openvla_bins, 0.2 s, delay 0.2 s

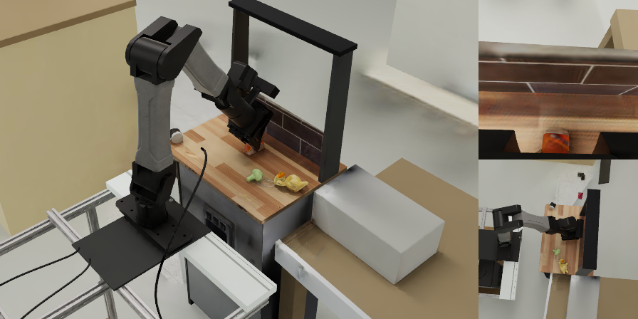R 32 -36 1533, 47 36 80, 67 45 -59, 26. Camera 927, 0 -79 -61

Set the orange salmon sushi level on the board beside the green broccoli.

119 128 101 131 125 125 0
